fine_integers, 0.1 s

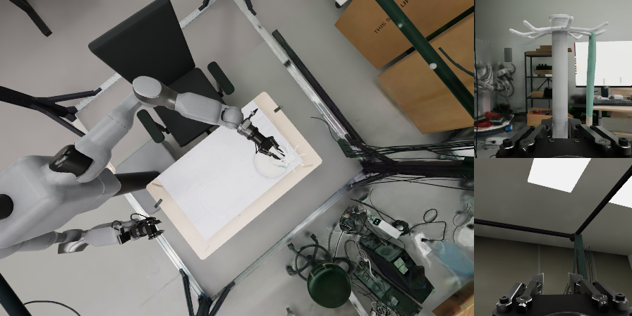R 350 233 385, 27 75 60, 94 -33 -1, 31. L 464 802 307, 98 19 0, 19 -98 0, 19. Camera 353 634 1073, -4 1 -100, 63 77 -1
35038,23325,38482,-8818,-6148,-17473,3118,46388,80216,30670,-21223,-2059,-21131,1865

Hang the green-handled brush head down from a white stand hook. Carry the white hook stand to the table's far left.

35041,23323,38478,-8827,-6145,-17470,3186,46651,80378,30935,-21067,-2180,-21195,0
